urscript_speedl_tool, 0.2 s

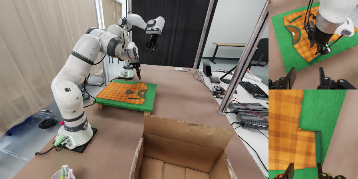R 56 476 1100, 27 96 -5, 2 5 100, 44. L 157 229 1211, -35 82 -45, -79 0 62, 44. Camera 649, 0 49 87, 100 0 0

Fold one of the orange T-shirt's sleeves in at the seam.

speedl(in_tool([0.005, 0.027, 0.032, -0.05, -0.02, 0.00]), a=5) # right
rq_move(129) # right
speedl(in_tool([0.000, 0.000, 0.000, 0.00, 0.00, 0.00]), a=5) # left
rq_move(127) # left
